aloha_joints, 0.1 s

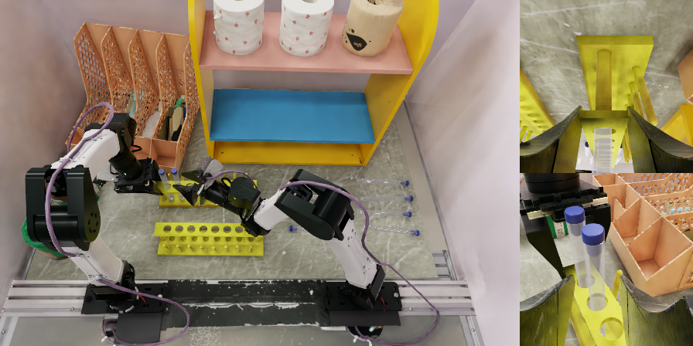R joints 58 126 56 78 -7 1, 284 177 126, 42 89 14, 90 -43 0, 38. L joints 0 96 66 -60 8 -90, 289 251 79, -1 -13 -99, 100 2 -1, 37. Camera -187 2 942, 52 -4 -85, -2 -100 4
[-0.005, 1.672, 1.147, -1.049, 0.134, -1.574, 0.41, 1.005, 2.206, 0.976, 1.361, -0.130, 0.025, 0.42]

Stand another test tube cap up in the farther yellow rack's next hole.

[-0.005, 1.672, 1.147, -1.049, 0.134, -1.574, 0.20, 0.974, 1.965, 0.844, 1.088, -0.196, -0.009, 0.42]
